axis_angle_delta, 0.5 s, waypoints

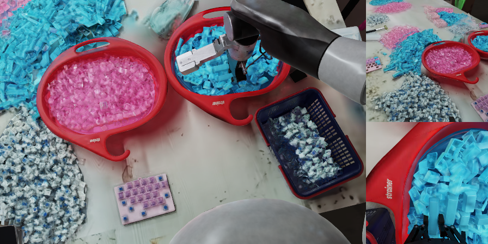R 512 -169 99, 0 0 -100, 100 4 0, 17. L 248 435 269, 74 -30 -60, -36 -93 2, 69. Camera 130 48 1072, 28 -6 -96, -22 -98 0

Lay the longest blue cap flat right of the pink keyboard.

right position: 0.0 0.0 1.2; gripper: 1.3
